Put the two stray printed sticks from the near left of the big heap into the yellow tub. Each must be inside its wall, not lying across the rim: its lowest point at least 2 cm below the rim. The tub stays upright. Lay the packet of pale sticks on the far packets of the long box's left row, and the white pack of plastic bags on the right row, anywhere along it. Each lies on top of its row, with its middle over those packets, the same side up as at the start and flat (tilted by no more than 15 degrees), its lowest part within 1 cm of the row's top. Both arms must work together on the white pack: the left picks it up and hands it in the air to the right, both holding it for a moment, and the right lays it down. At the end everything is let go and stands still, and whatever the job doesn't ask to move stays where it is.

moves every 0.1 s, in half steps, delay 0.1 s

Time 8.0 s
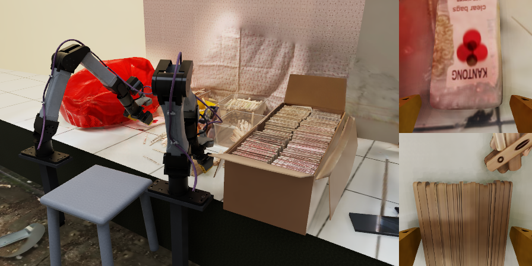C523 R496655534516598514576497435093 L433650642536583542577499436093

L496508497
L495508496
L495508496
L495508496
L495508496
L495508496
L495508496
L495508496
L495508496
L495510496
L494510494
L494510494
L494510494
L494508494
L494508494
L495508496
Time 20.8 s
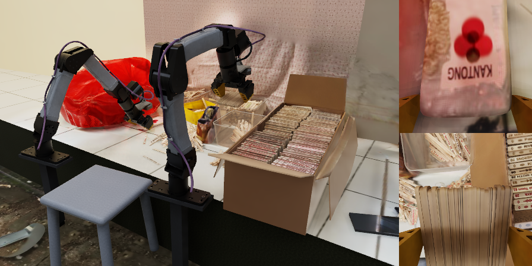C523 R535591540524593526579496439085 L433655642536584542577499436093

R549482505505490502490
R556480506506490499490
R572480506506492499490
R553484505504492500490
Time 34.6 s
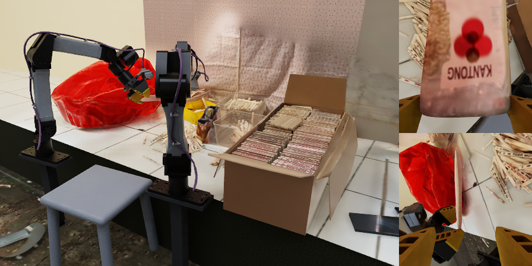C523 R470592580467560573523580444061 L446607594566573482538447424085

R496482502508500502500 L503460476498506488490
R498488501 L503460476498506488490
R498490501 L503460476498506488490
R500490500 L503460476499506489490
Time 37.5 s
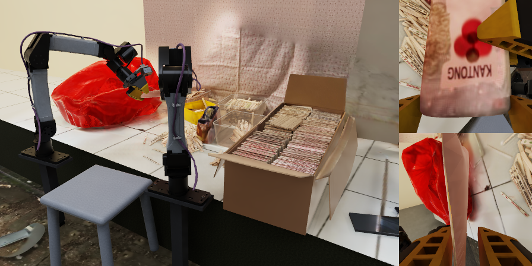C523 R462599596464552577520585452009 L446602591568570479533444424085

R502528504490500499492 L500500504
R502528504490500499494 L500500504
R502528504492500498494 L502500504
R502526504492500498494 L502500504
R502528504492500498494 L500500504
R502528504491500496494 L500500504
R502528504491500496494 L500500504
R502526504491500496494 L502500504
R502526504491500496494 L502500504
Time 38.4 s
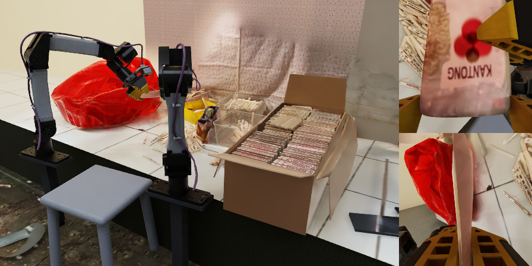C523 R462599596464553577519585451006 L446602591568570479534444424085

R502528504491498496494 L502500504
R502528504491498496494 L502500504
R502528504491498496494 L500500504
R502526504491498496495 L500500504
R502526504491498496495 L502500504
R502526504491498496495
R502526504491498496495 L502500504
R502526504491498496495 L502500504
R503526501491500496495
R504524498493500495495
R504522495493500495495 L504498498
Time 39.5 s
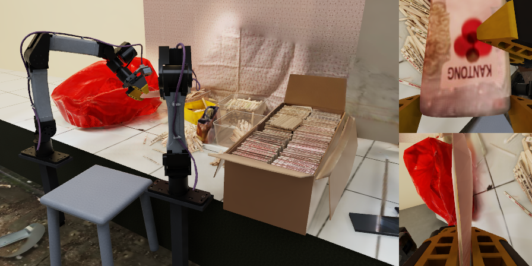C523 R462600597463553576519585451006 L446602592568571480535445424085

R504524495493500495495 L504498498
R504522495493500495495 L504498498
R504522495493500495495 L504496498
R504522495493500495495 L504498498
R504522495493500495495 L504498498
R504522495493500495495 L504498498
R504522495493500495495 L504498498498502496514
R506522494493500495495 L503498496498502496509
R506522494493500495495 L503498496498502496508
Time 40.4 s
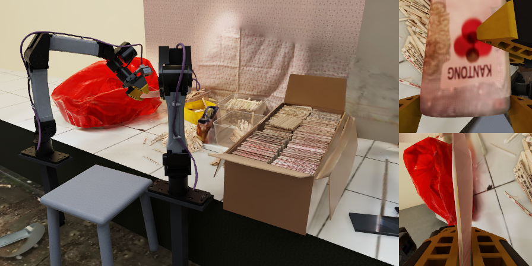C523 R462600598463553576520584450006 L446602592568571480535445424093

R505516493494502497495 L504498498
R503514494495502498495 L503498496
R503512494 L503498496
R504506495 L473500485
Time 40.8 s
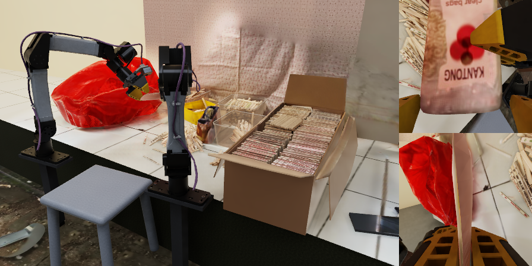C523 R462604597464557574521582447006 L447601591570568479532443424093

R503490496 L439508476
R502482499505502502495 L411514467500496509500
R502480499506502503495 L427520474501498511500
R500480500506500503495 L445538478505508509500
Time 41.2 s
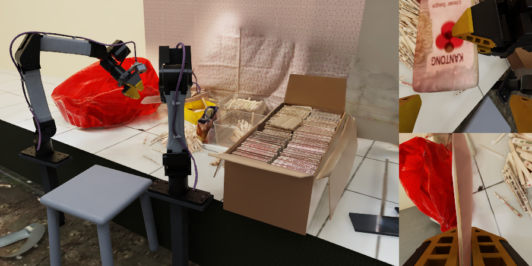C523 R462605597464559573522581445006 L440597586574564479528443423093

R499480498506500503495 L455564472508518507500
R522470481506512503495 L468578470510524506500
R544462464507524501495 L482568476516528500500
R558452452507532501494 L498548483518528495500
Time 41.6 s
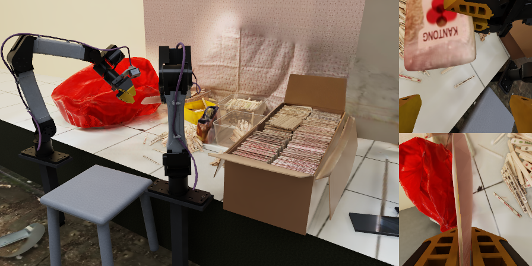C523 R464606595467560573521580444006 L436603582572564473519445419093

R571434447511538503494 L502548483519530494460
R574430448512542505494 L504556477519530494460
R571442447507540505494 L503562476517530498467
R571452446506542506494 L504568475515530499486
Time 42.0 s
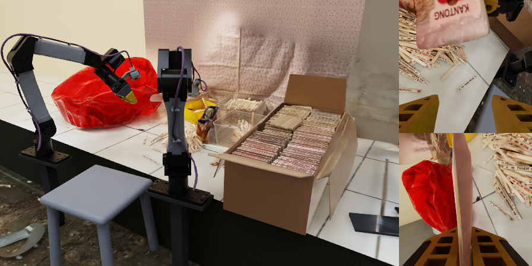C523 R475599588481558579513581443006 L438605579574560469502452412047

R571454443504542507494 L505570477517532498493
R570458441504542507494 L505572477516530500500
R572454440505542504494 L504574473516530500500
R574456439505542504494 L504572473516532500500
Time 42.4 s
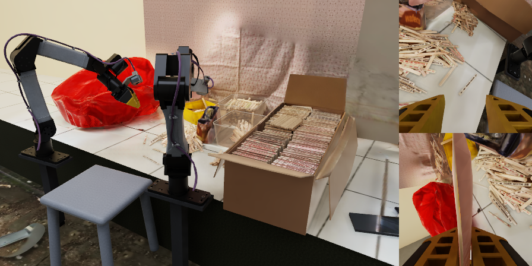C523 R486594581496558581503581442007 L440609576573558463486460409041

R570458441505542504494 L502572474516530500500
R572456440506542506494 L502574474514530501500
R572450440507542505494 L501576472516532500500
R569446442509542504494 L499574473514530501500
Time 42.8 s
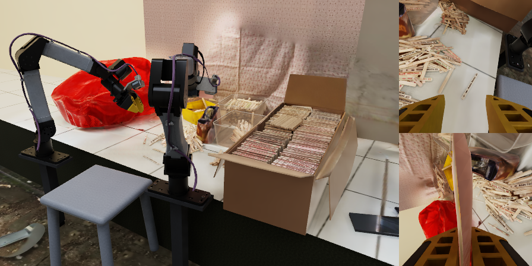C523 R497592572512561579492579440007 L443614573571557457469470410041

R569438442513542502494 L498576471514530501500
R569428442514542501494 L497576470513532500500
R567424443516540500494 L497576470514530501500
R568424440516542500494 L495578471514532501500
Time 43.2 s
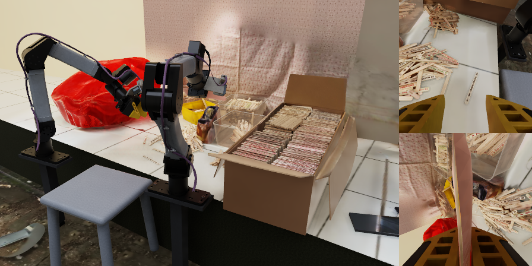C523 R508589564527562574481579441007 L446618570568555451454480413041

R566430437516542500494 L494578469516532500500
R562436439515540499494 L494576472514530501500
R562438434515540499494 L492574473514530501500
R561438432515542499494 L491574475516532500500
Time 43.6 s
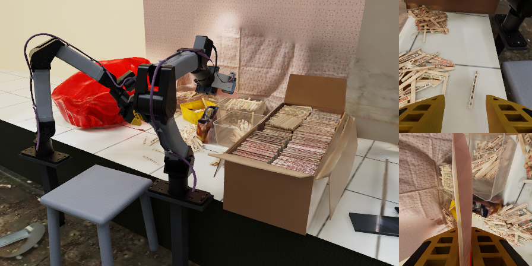C523 R519585556540562568470579446007 L448624566563555446441490420041

R558438434514540497494 L490572478514530501500
R557440433516540496494 L491570480513526502500
R556442428516540496494 L493564483511522503500
R551444431516540496494 L494558485507516505500
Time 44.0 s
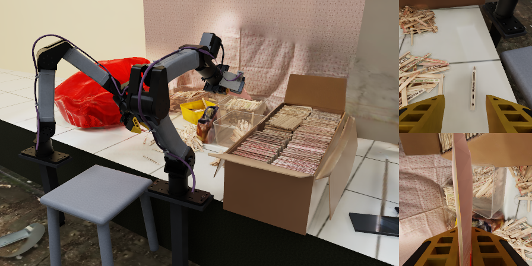C523 R530583547553562558460578452007 L448631564559557442431498428041

R550444429515540494494 L493558488504510507500
R549446428517540493494 L493558488503506510500
R549450428516538491494 L489560488500504512500
R548450426516540491494 L484564488499502514500
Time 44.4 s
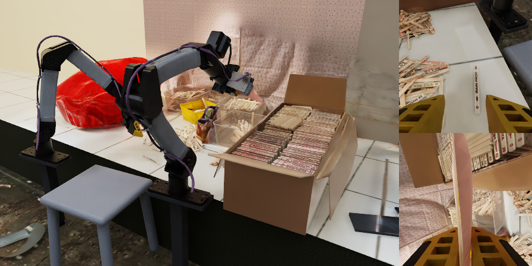C523 R539582536563562546452578460007 L450633563559556441428503431041

R546450425515538490494 L480570488498502517500
R543452429515538490494 L474572487497502520500
R544454426514538488494 L473574485495502521500
R544458426512538489494 L471572484495502521500
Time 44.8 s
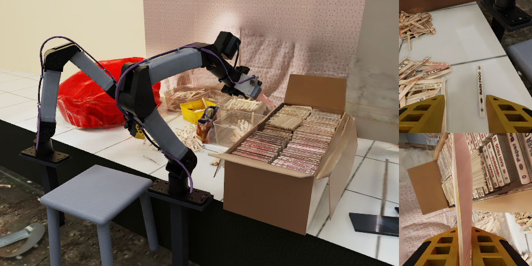C523 R547581525570562534446578470007 L451636563559555442428505431041

R543458429512538489494 L469570485497500520500
R545462428511538487494 L469568485497500520500
R547464427511538487494 L470568487495500521500
R548464428512538484494 L473568488495500521500
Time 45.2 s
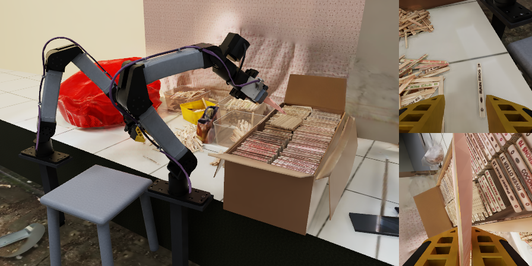C523 R554582513575563520440577480007 L451638563560555442428506431041

R550464429511538483494 L470564487496500523500
R553464430512538480494 L467558486496500523500
R554464432512538480494 L467554486496500523500
R556466428509538479494 L467554486496500523500
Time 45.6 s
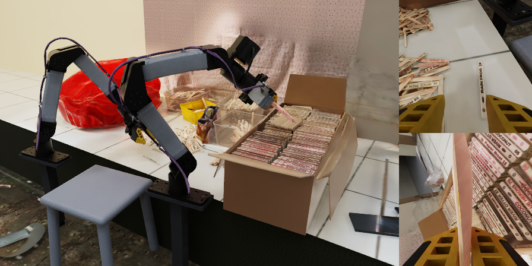C523 R561584500577564505437577491007 L452640563560555442428506431041

R558468427509540479494 L467554486496500523500
R556466428508540477494 L467554486496500523500
R556470428507542476494 L467554486495500523500
R553472430507544476494 L471548489495500521500
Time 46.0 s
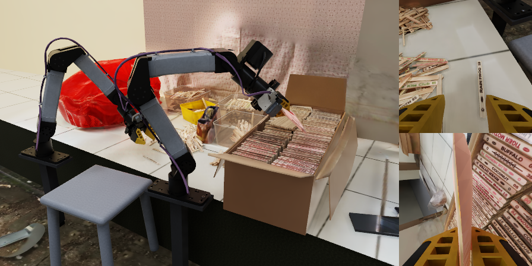C523 R568586489576564491435576501007 L451642562558556441427503432041

R548474437507540476494 L478534494498500517500
R536488453505534477494 L482524496500500513500
R526494468505528477494 L482522496500500513500
R518500479505522477494 L482522496500498513500
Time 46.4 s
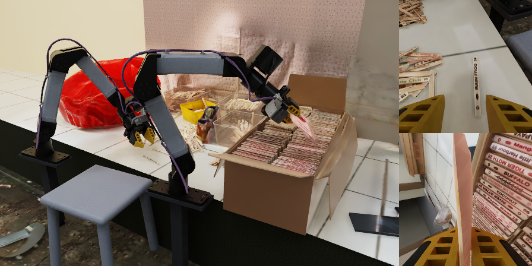C523 R573590482575563479438578510007 L450644562557556440427502432041

R517498481506520478494 L482522496499498514500
R517492486506518478494 L482522496499498514500
R517486486506516478494 L482522496499498514500
R516486487505516479494 L482522496499498514500
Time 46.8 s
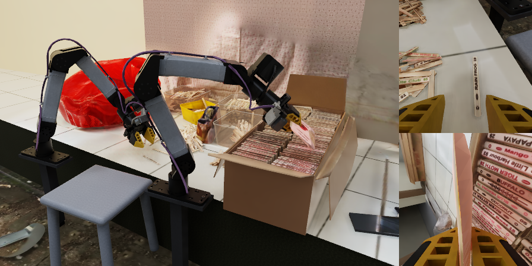C523 R574594480574562475439578513007 L450644562557556440427502432041

R514488488505516479494 L482522496499498514500
R514488488506514481494 L483520498500498512500
R512488489506514481494 L486518499500498509500
R513482491506512481494 L491514500501498506500
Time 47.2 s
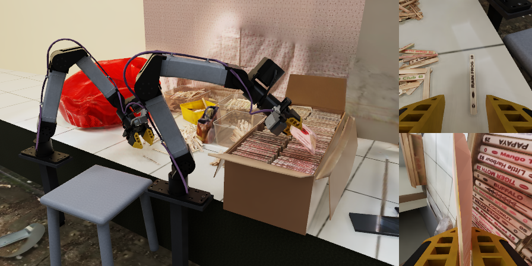C523 R574597479574562473440579515007 L448645561555558440427498432041

R512478493506510481494 L496508502
R511474494506510481494 L497506504
R511474494505508484494 L499506503
R509474495505508484494 L497506504
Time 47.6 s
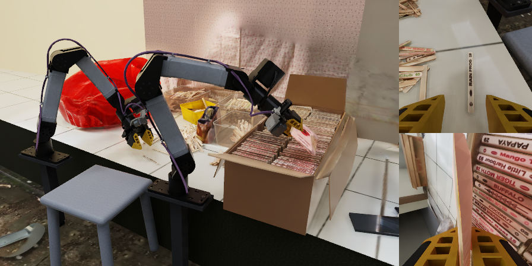C523 R575597479574561472441579515007 L448645561555558440427498432041

R509474495505508484494 L499506503
R509474495505508484494 L499506503
R509474495505508484494 L499506503
R509474495505508484494 L499506503
R509474495505508484494 L499506503
R509474495505508484494 L499504503
R507476496505506484494
R504482498503504489494
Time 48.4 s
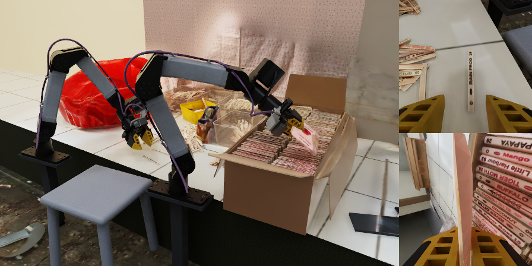C523 R576596478576559471444581518007 L448646561554559440427498431041

R500486500502502492494
R497488499502502495494
R498488501
R498490501
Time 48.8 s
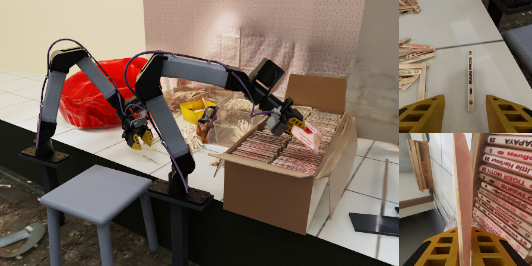C523 R576595478576558470445582519007 L448646561554559440427497431041

R498490501
R498490501
R498490501
R498490501
R498490501
R498490501
R498492501
R498494501
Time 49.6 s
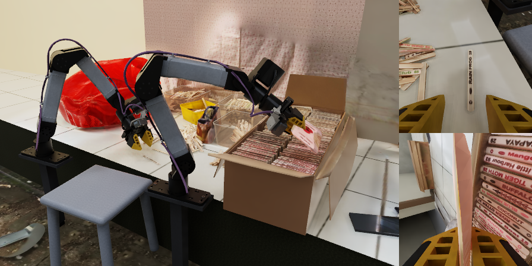C523 R576594478577557470446582519007 L447646561554559440427497431041

R499496503
hold
hold
R499510503 L503514489500502500500
R499522503 L505528479
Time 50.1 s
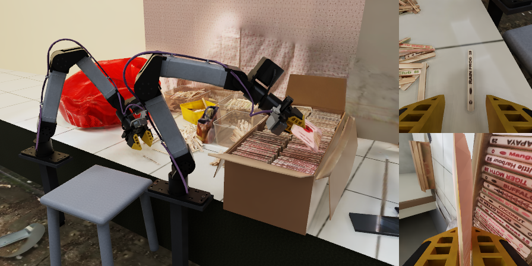C523 R576594478577556470447583519007 L447647561554559440427497431041

R498534501 L507540476500504500500
R500538500 L507542480
R503526501 L507538492
R504516503 L506532499502498495500
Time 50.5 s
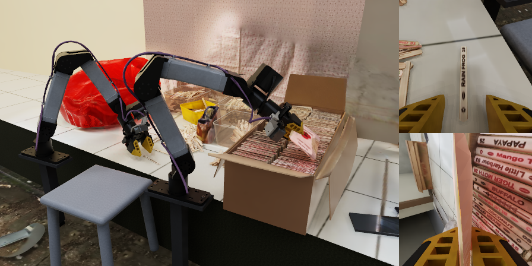C523 R575600478576558470446582519007 L447653557551560438425495434041

R505510502 L503528501503498496500
R504510503 L498526501504498500500
R503510501 L491530500503496505500
R503508501 L484532500503496510500
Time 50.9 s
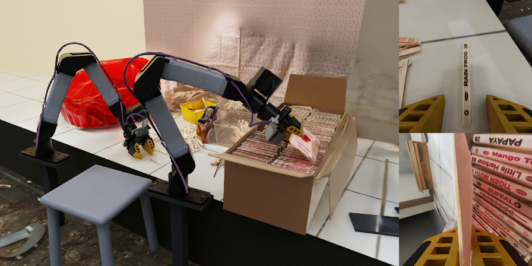C523 R575602478577556470447583519007 L449655558553559439425498434041

R501510502 L478536501503496514500
R501510502 L472540499503494519500
R501512502 L468544499504494520500
R501510502 L466548500505494522500
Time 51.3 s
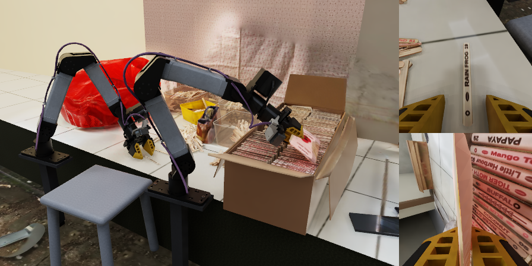C523 R576602478577556470447583519007 L449655558553559439425498434041

R501508502 L466546500505494522460
R501508502 L468546499504494520460
R501508502 L465546499504494523484
R500508500 L465546499504494523493
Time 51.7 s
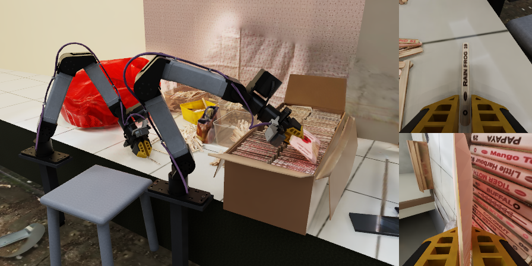C523 R576602478577556470448583519007 L449655558553559439425499433008

R500508500 L465546499504494523493
R498508501 L465546499504494523493
R500508500 L465546499504494523493
R500508500 L465546499504494523493
R500508500 L465546499504494523493
R500508500 L465546499504494523493
R500508500 L466544500503494521493
R500508500 L465544499503494521493
R500508500 L465544499503494521493
R500506500 L466544500503494521493
R500506500 L465544499503494521493
R501504502 L465544499503494521493
R501504502 L465544499503494521493
R501504502 L465544499503494521493
L465544499503494521493
R501504502 L465544499503494521493
L465544499503494521493
L465544499503494521493
L465544499503494521493
L465544499503494521493
L465544499503494521493
L466544500503494521493
L465544499503494521493
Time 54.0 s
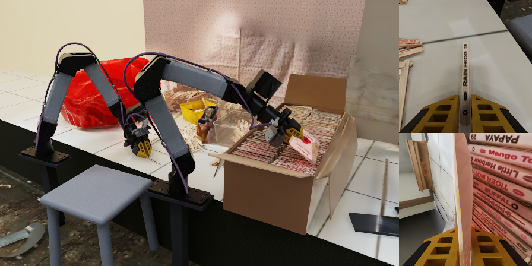C523 R576603478577556470447583519007 L449655558553559439425499433008

L465544499503494521493
L465544499503494521493
L465544499503494521493
R499500498500500500514 L473516505503484521493
R499500498500500500509 L480488513503474521493
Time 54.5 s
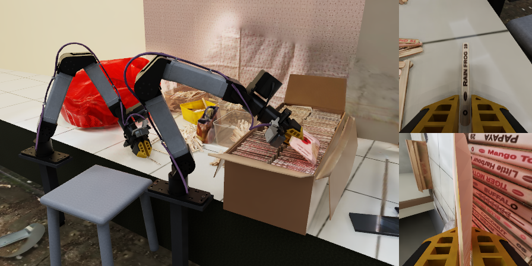C523 R576603478577556470447583519008 L449655558553559439426498433008

R499500498500500500507 L485460519503466519493
L491462521505470513493
R502500499500500500514 L505440527506468506493
R502500499500500500515 L519420526504468498493
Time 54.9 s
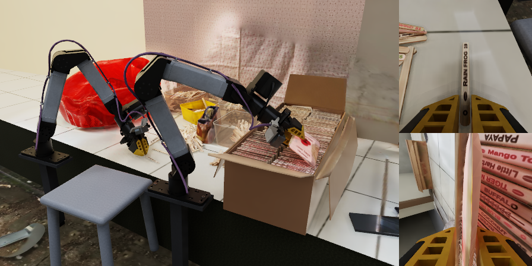C523 R576603478577556470447583519022 L446653560554566448437491423008

R504500498500500500508 L527396529503466494493
R503502496500500500516 L533388539502464487493
R503502496500500500515 L535390552502460487493
R503502496500500500508 L536404553502464487493
